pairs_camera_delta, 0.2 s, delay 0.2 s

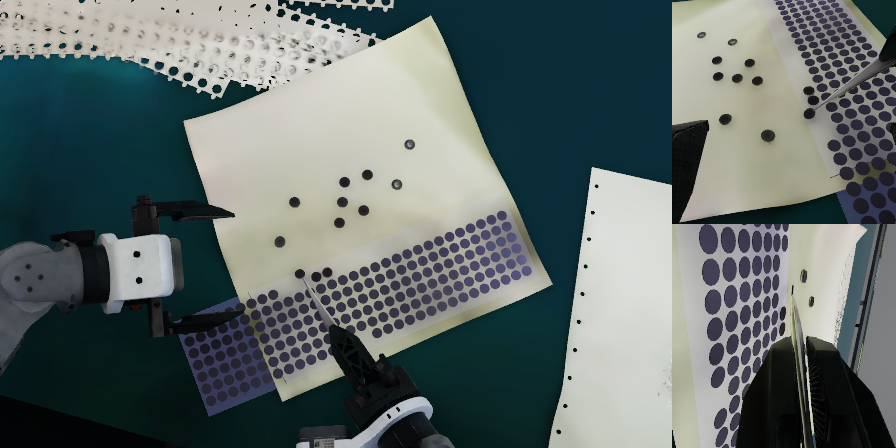R 3 105 814, -51 -69 52, -18 -50 -84, 4. L -96 37 777, 88 -5 48, 10 99 -8, 81. Camera 858, 1 -19 -98

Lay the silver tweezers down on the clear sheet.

R: position x=+21 y=-19 z=-1 rotation rx=+0.2 ry=-0.1 rz=+0.2 grip=-4 | L: position x=+0 y=+0 z=+0 rotation rx=+0.0 ry=+0.0 rz=+0.1 grip=+1
